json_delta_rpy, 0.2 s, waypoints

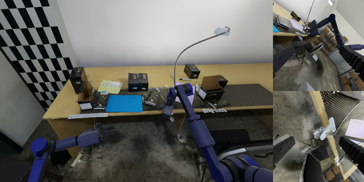R 721 -220 104, 37 -15 -92, 85 -35 39, 82. L 506 123 205, 34 -94 0, -67 -24 70, 82. Base. Camera 170 0 744, 77 0 -64, 1 -100 1

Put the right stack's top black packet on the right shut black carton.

{"right": {"position": {"x": 0.0, "y": 0.0, "z": 0.1}}, "base": {"forward": 5.0, "left": 7.8, "turn_left": 0.0}}
